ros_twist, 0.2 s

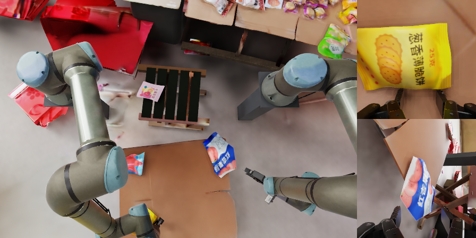R -356 -389 232, 47 74 -49, 26 41 87, 64. L -636 91 170, 0 0 -100, 78 -62 0, 52. Camera -304 -23 1426, 18 -1 -98, 0 -100 1

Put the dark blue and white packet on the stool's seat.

right_twist: {linear: {x: 0.000, y: 0.000, z: 0.000}, angular: {x: 0.00, y: 0.00, z: 0.00}}
right_gripper: {position: 0.064}
left_twist: {linear: {x: 0.020, y: 0.032, z: -0.004}, angular: {x: 0.00, y: 0.00, z: -0.07}}
left_gripper: {position: 0.053}
